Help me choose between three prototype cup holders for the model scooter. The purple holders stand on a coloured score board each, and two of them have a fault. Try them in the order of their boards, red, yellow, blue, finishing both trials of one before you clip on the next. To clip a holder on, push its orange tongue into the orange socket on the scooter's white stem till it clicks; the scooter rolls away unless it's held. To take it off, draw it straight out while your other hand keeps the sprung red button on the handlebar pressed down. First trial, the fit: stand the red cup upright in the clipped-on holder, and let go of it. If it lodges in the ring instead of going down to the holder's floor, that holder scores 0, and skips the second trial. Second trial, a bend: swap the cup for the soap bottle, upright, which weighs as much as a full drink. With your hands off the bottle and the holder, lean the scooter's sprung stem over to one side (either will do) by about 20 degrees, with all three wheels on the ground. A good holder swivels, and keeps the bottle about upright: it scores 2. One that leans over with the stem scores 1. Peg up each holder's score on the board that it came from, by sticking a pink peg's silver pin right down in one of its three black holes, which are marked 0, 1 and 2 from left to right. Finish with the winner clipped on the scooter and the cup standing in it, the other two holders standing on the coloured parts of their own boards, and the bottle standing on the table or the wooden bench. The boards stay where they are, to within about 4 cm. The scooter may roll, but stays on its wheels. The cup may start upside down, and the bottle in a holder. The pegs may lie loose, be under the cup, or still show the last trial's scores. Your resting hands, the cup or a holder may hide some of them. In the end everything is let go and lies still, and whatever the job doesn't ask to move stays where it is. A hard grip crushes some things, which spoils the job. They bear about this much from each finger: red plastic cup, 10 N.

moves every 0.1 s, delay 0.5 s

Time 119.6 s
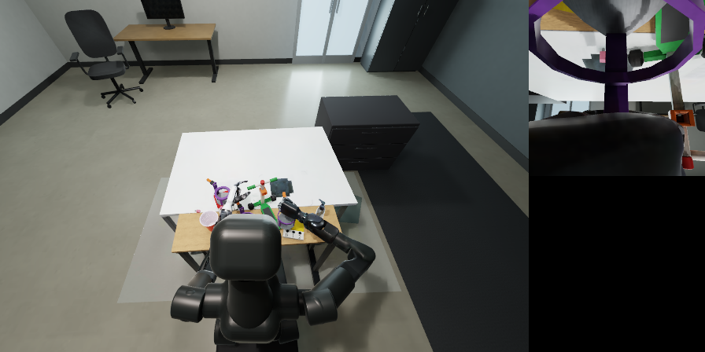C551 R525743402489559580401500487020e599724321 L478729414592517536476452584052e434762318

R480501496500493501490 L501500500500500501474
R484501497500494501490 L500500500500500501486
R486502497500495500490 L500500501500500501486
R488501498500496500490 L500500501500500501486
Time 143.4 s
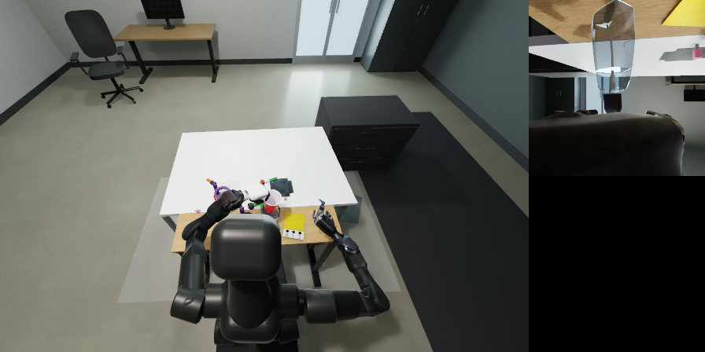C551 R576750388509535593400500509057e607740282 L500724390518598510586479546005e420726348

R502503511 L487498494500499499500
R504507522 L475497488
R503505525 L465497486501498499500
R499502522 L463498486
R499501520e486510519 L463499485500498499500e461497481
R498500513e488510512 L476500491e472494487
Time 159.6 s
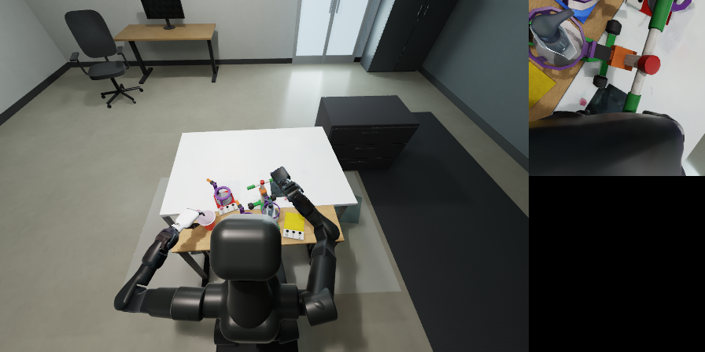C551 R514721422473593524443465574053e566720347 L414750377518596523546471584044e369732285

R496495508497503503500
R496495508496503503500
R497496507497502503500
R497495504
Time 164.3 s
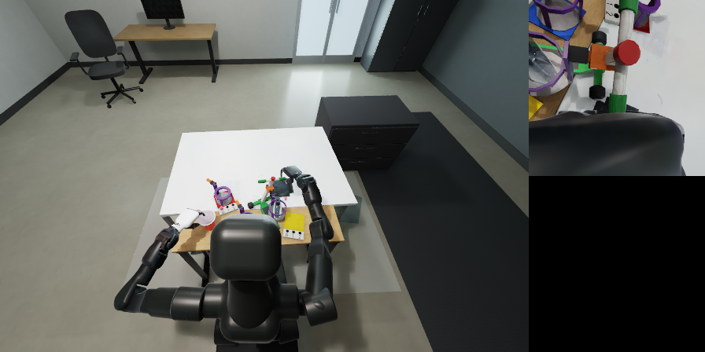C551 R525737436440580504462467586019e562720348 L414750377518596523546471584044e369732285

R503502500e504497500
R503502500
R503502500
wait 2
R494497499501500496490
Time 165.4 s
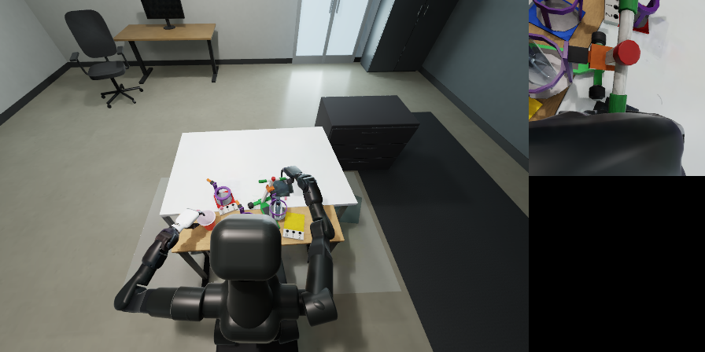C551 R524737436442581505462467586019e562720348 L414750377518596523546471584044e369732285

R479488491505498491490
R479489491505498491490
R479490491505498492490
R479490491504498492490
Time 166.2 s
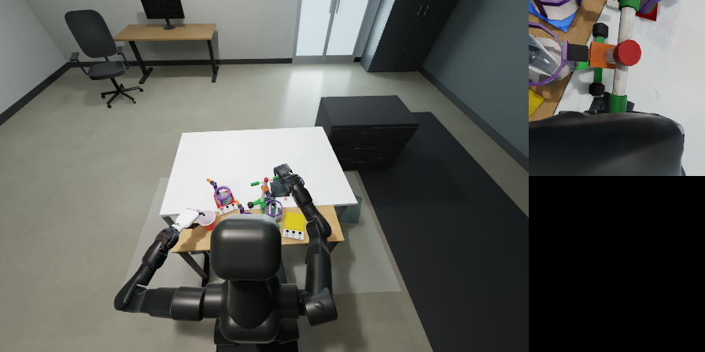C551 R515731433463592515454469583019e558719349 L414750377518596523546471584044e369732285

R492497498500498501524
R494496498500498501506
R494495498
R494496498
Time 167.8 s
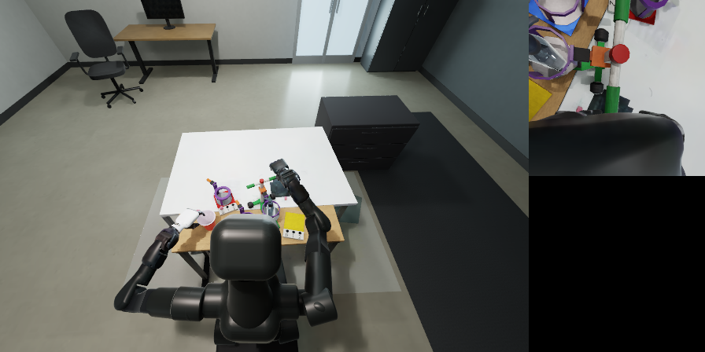C551 R512718430469594516451470582044e557712352 L414750377518596523546471584044e369732285

hold
hold
hold
hold
R500501494497499502515
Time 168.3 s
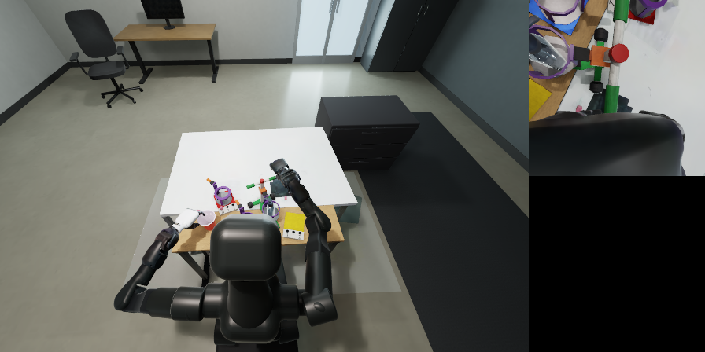C551 R512718430469594516451470582044e557712352 L414750377518596523546471584044e369732285

R501502489493497505515
R502503483489496509508
R504504481486497510500
R506507479485496511500
R505508479485496511500
R506512480484497511500e518500495
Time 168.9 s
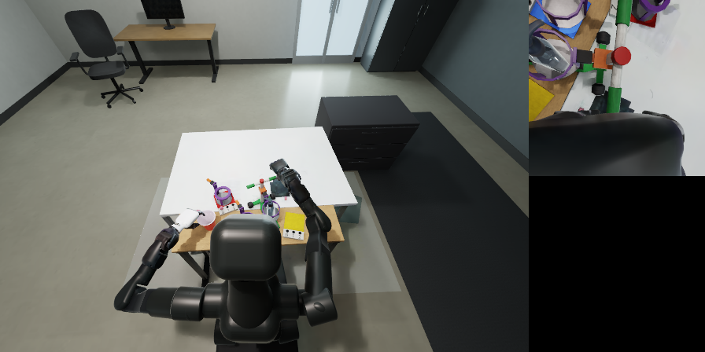C551 R511718427463593508450473582056e559712352 L414750377518596523546471584044e369732285

R505515481484496511500e519499495
R510518485485498509500
R510520486485498509500
R506522485485497509500
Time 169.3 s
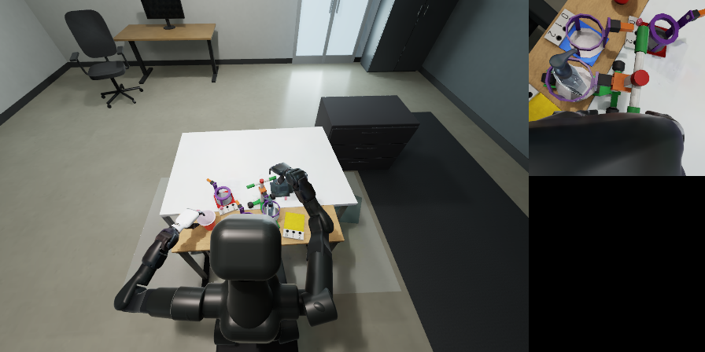C551 R511719419450586489448480583056e562712351 L414750377518596523546471584044e369732285

R505521487487498508500e514505494
R503518489489498507500e515501495
R507513497495501502500
R507510499496501502500
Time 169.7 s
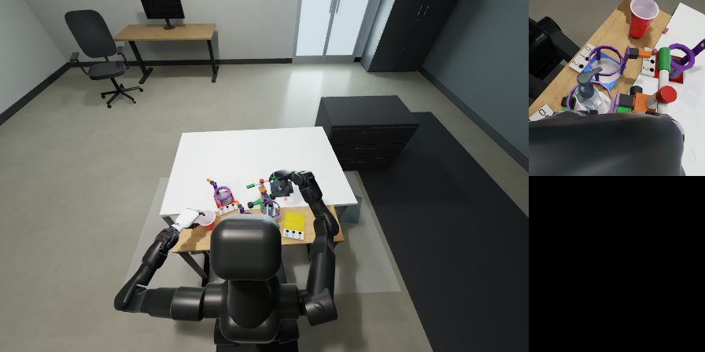C551 R512724411439573468444490582056e567713349 L414750377518596523546471584044e369732285

R503509497495500503500
R502510496495499503500e509496498
R501509495495499503500e510494498
R505509499497501501500
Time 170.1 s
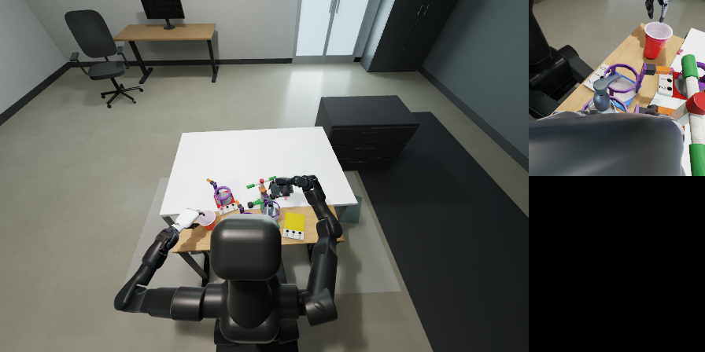C551 R512730406434561456442496581056e570715347 L414750377518596523546471584044e369732285

R505506499497501502500
R501506498496500503500
R501506499e504497500
R500504500e504496500
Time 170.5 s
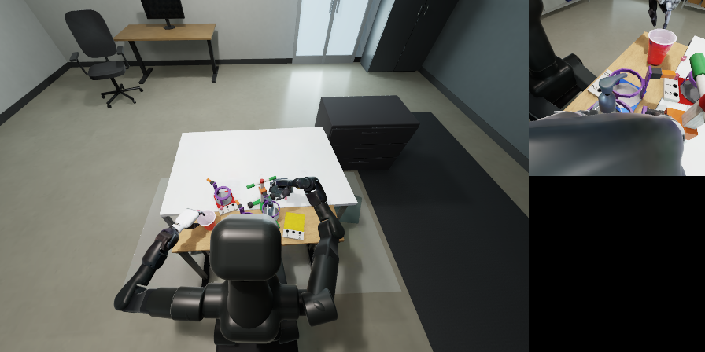C551 R512734403433554449440499580057e572716346 L414750377518596523546471584044e369732285

R502503502
R502501503
R501500502
R500500502
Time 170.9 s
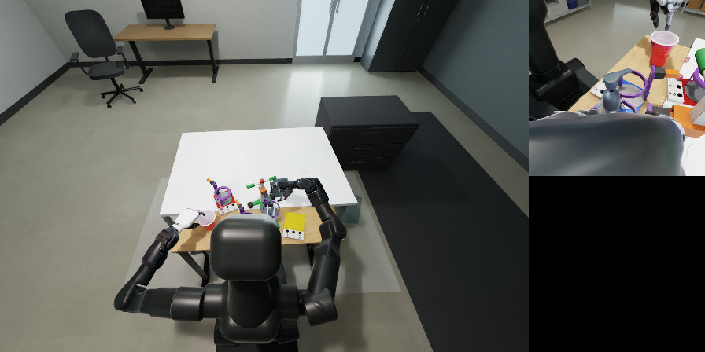C551 R512735402430549447439500579057e573715345 L414750377518596523546471584044e369732285

hold
hold
hold
R494505494503500499500
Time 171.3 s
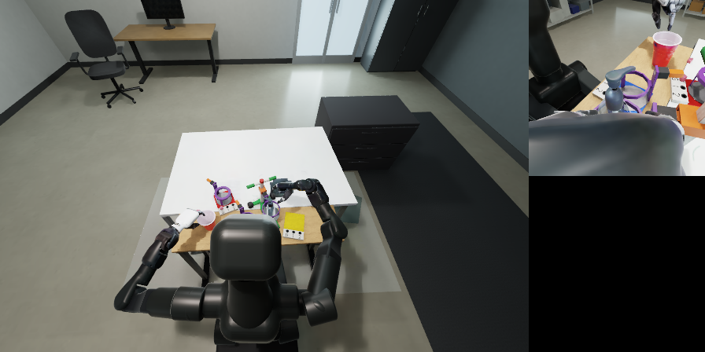C551 R513736402431549447440501580057e574715345 L414750377518596523546471584045e369732285

R488511488506499499500
R484516481504498499500
R485521480
R490515487499500500460
R495508493499500500460e504502497
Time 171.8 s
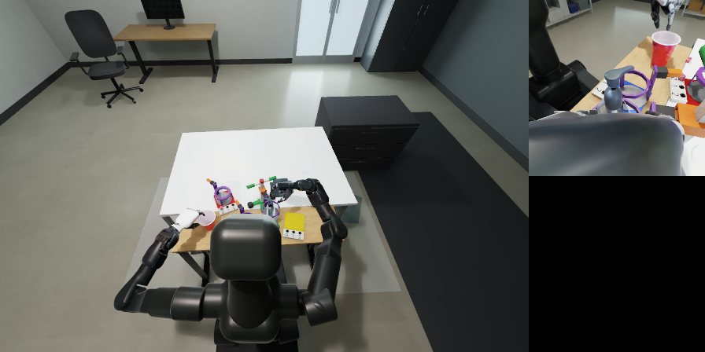C551 R512735402430550449441499581057e574716345 L414750377518596523546471584045e369732285

R499504498499500500463e503498499
R501503499500500499481
R502502499500500499481
R501502499500500500481
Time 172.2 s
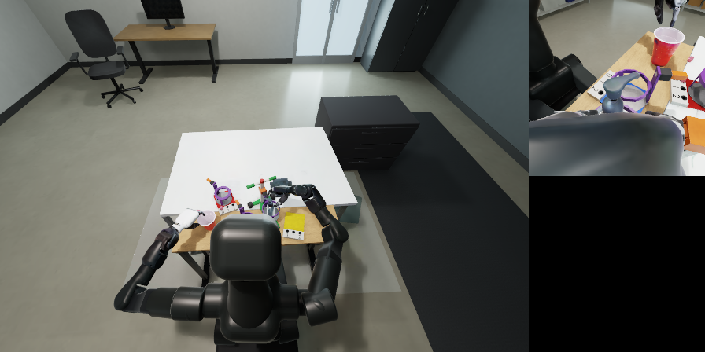C551 R507740397431553450440496580032e576720343 L414750377518596523546471584045e369732285

R501492500
R500483501
R500471501
R499461501
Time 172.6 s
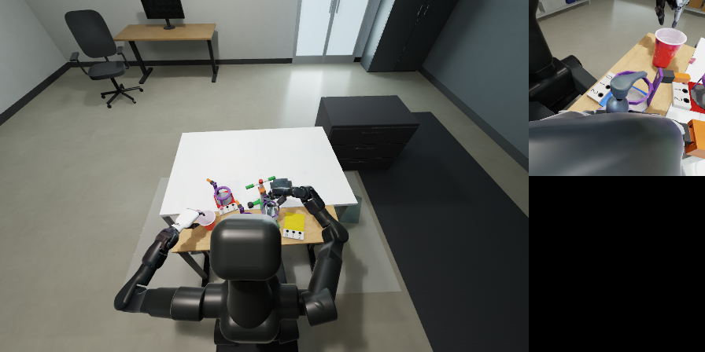C551 R506740396431553450440496580023e576720342 L414750377518596523546471584045e369732285

R498453501
R498450501e505463508
R498455501e505463507
R501461503503500499490
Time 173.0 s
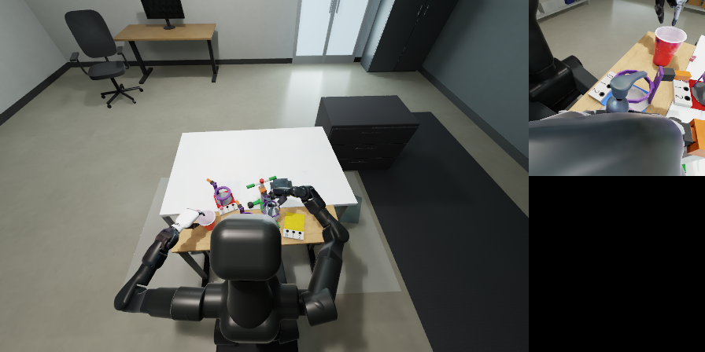C551 R507739396431553450441499581023e577717343 L414750377518596523546471584045e369732285

R501474504
R499485502
R499493500
R499495499
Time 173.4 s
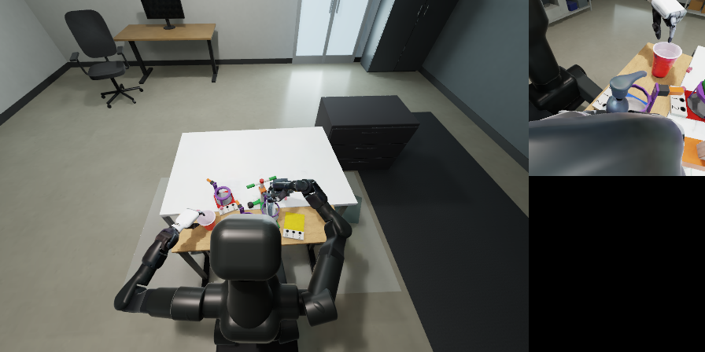C551 R507725395432552449440499580023e578709345 L414750377518596523546471584045e369732285

R499495499
R499495499
R499496500
R499497500
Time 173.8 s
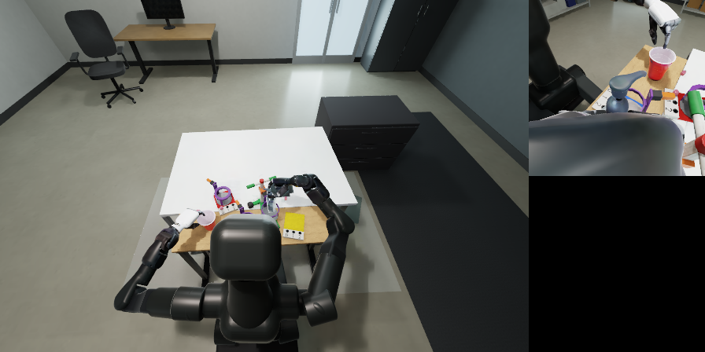C551 R507719397432554450440498580023e578704346 L414750377518596523546471584045e369732285

R499498500
hold
hold
hold
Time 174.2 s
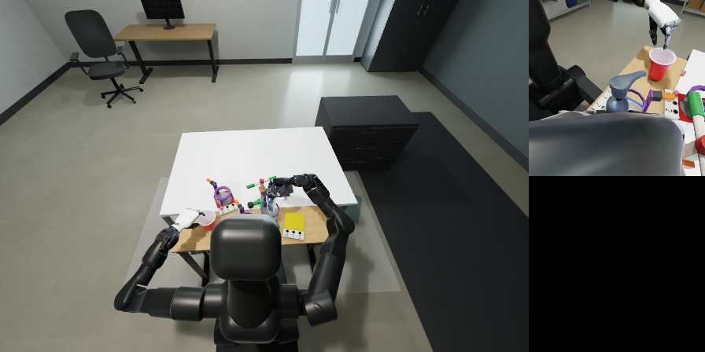C551 R507718396432553450440498580023e578703346 L414750377518596523546471584045e369732285

hold
R515500501500503501490
R530500501500506501490
R527502502500506500490
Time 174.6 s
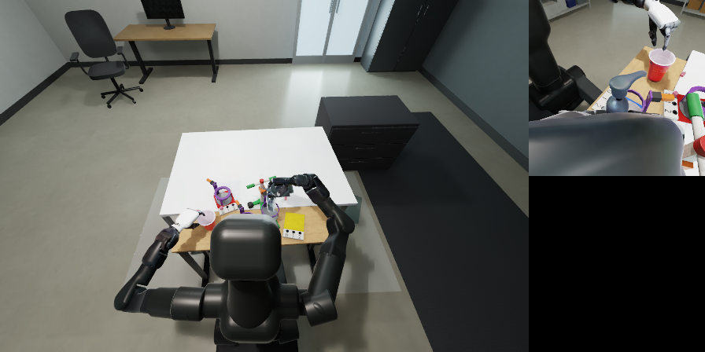C551 R507718396431553450440497580023e579703346 L414750377518596523546471584045e369732285

R530505502499506500490e524494487
R533505501499507500490e527493484
R543505504501509499490
R534504504501507499490
R531509502500507500490
R532513501500507500490
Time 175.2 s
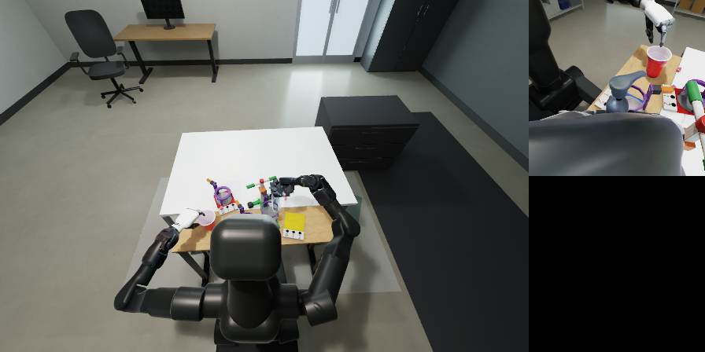C551 R515717396427551453445497583023e585703342 L414750377518596523546471584045e369732285

R538517502500508500490e524501480
R529513502500506500490e518498485
R530516501499506499490
R531517502500506500490
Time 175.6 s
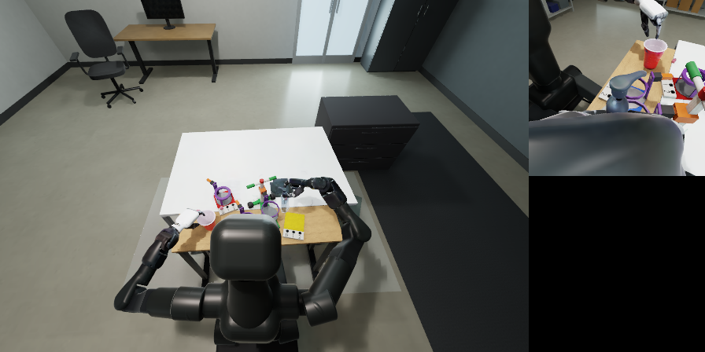C551 R527719397424552460453498588023e593702336 L414750377518596523546471584045e369732285

R536522502499508500490
R527517502499506500490
R527518501499506500490
R530518501500506500490
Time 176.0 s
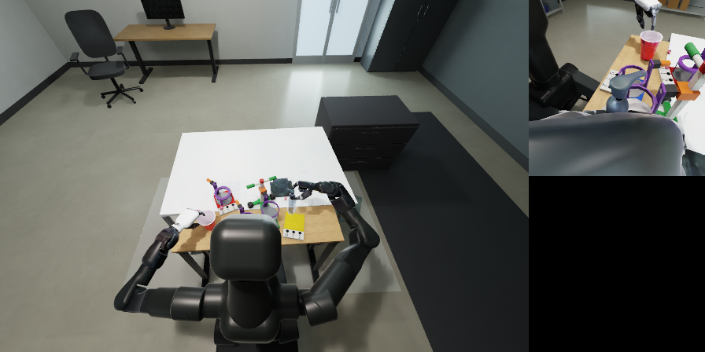C551 R537723396421551466459498591023e599703330 L414750377518596523546471584045e369732285

R536521501500508500490
R527517501499506500490
R527517500499506500490
R530518501500506501490
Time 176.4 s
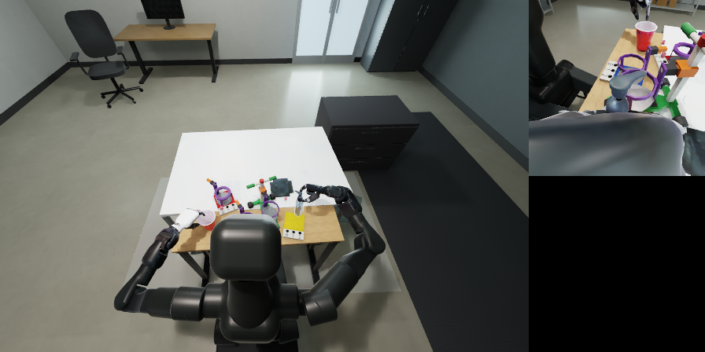C551 R548729397419551471466499594023e603705325 L414750377518596523546471584045e369732285

R536522501500508501490
R527517501499507500490
R526518500499506500490
R529518501500506500490
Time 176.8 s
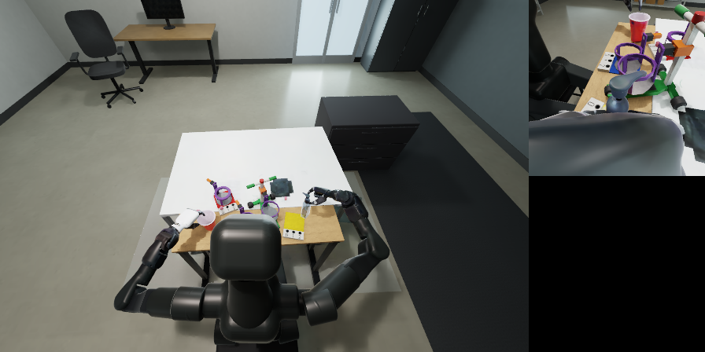C551 R558735397417550477473499596023e606707321 L414750377518596523546471584045e369732285

R532520501500507500490
R524524500499505500490
R515529499499503500490
R506525500
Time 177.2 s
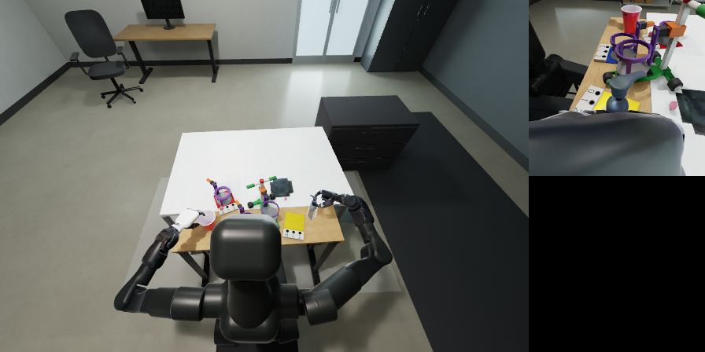C551 R568740397415549483480499598023e608709317 L414750377518596523546471584045e369732285

R500521499
R498512499500500500540
R499507499500500499540
R500505499500500499530
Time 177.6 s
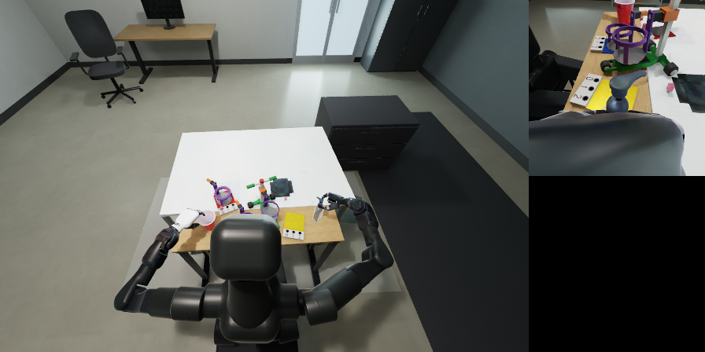C551 R578749397413549490488499599023e609712315 L414750377518596523546471584045e369732285

R500504499500500499509
R500505499500500499505
R500505499
R500504499
